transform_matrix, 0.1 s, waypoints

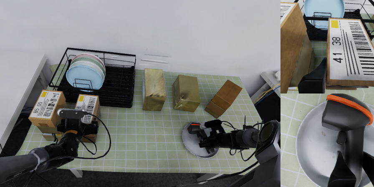R 256 -423 31, 33 6 -94, 18 -98 0, 39. L 347 129 136, 80 -12 -59, -14 -99 1, 82. Camera 0 4 765, 60 -16 -79, -12 -99 11
right matrix: 0.928 0.181 0.326 0.256 0.169 -0.984 0.064 -0.423 0.333 -0.005 -0.943 0.031; gripper: 0.039
left matrix: 0.590 -0.140 0.795 0.347 -0.078 -0.990 -0.116 0.129 0.804 0.006 -0.595 0.136; gripper: 0.082

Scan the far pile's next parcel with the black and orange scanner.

right matrix: 0.927 0.182 0.327 0.256 0.168 -0.983 0.071 -0.422 0.334 -0.011 -0.942 0.031; gripper: 0.070
left matrix: 0.596 -0.138 0.791 0.347 -0.080 -0.990 -0.113 0.129 0.799 0.004 -0.601 0.136; gripper: 0.100
